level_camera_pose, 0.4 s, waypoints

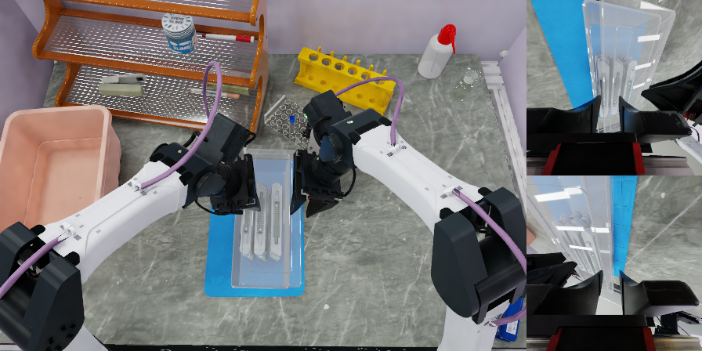R 53 766 288, -39 92 -3, 92 39 -1, 32. L -51 761 289, 32 91 27, 94 -34 2, 35. Camera 845, -3 91 42, 100 3 0
R513692322461592497592539499032 L487690322532591527594466502035

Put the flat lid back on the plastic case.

R514687323460591499591540501032 L486687321534591526594465500034
